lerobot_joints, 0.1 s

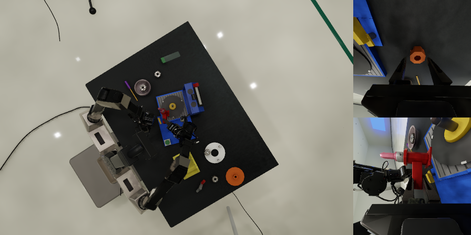R joints 35 120 -109 29 46 15, 346 61 111, -26 90 -36, 26 -30 -92, 22. L joints -49 94 -58 33 18 60, 228 157 38, 1 -1 -100, -97 24 -1, 57. Camera 382 -31 1459, 3 5 -100, 85 -52 0
{"right_j1.pos": 35.2, "right_j2.pos": 119.8, "right_j3.pos": -108.6, "right_j4.pos": 28.9, "right_j5.pos": 45.9, "right_j6.pos": 14.7, "right_grip.pos": 22, "left_j1.pos": -49.0, "left_j2.pos": 93.6, "left_j3.pos": -57.9, "left_j4.pos": 32.9, "left_j5.pos": 17.7, "left_j6.pos": 59.6, "left_grip.pos": 57}

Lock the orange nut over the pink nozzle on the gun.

{"right_j1.pos": 35.2, "right_j2.pos": 119.8, "right_j3.pos": -108.6, "right_j4.pos": 28.9, "right_j5.pos": 45.9, "right_j6.pos": 14.7, "right_grip.pos": 0, "left_j1.pos": -47.9, "left_j2.pos": 94.5, "left_j3.pos": -56.7, "left_j4.pos": 30.9, "left_j5.pos": 16.8, "left_j6.pos": 60.9, "left_grip.pos": 57}
